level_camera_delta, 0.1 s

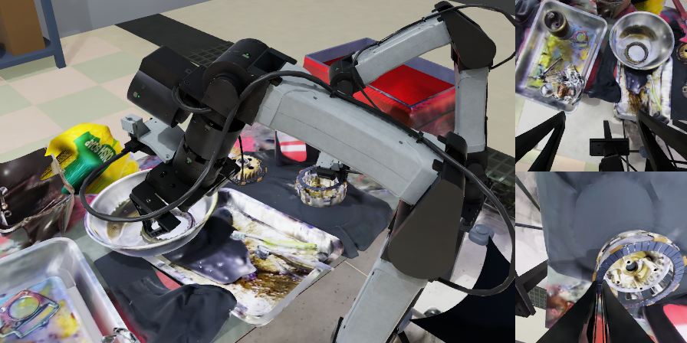R 197 674 950, 9 100 -4, -90 10 42, 8. L -111 431 534, -38 89 24, 54 0 84, 98. Camera 741, 0 57 82, 100 0 0

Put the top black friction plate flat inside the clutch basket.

R499515500500500496492 L500500500
